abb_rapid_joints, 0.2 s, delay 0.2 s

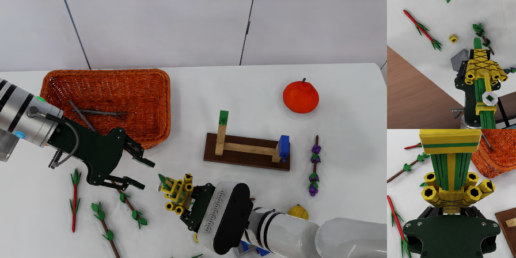R joints 47 87 7 99 157 26 -104, 332 6 99, 43 63 -65, 89 -42 19, 24. L joints -77 -71 21 -47 157 82 141, 325 70 261, -24 -79 -56, 90 -40 18, 29. Camera 110 -6 764, 50 -1 -87, -2 -100 0
T_ROB_R: MoveAbsJ [46.6,86.5,6.8,98.7,157.0,26.0,-104.0], vmax, fine, tool0;
T_ROB_R: g_MoveTo 23.9;
T_ROB_L: MoveAbsJ [-76.7,-71.2,20.6,-46.8,156.6,81.8,141.0], vmax, fine, tool0;
T_ROB_L: g_MoveTo 28.5;

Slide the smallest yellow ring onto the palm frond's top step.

T_ROB_R: MoveAbsJ [45.9,84.9,7.5,99.6,154.9,24.6,-104.3], vmax, fine, tool0;
T_ROB_R: g_MoveTo 0.0;
T_ROB_L: MoveAbsJ [-70.2,-67.8,20.8,-62.6,152.4,65.4,145.5], vmax, fine, tool0;
T_ROB_L: g_MoveTo 27.9;
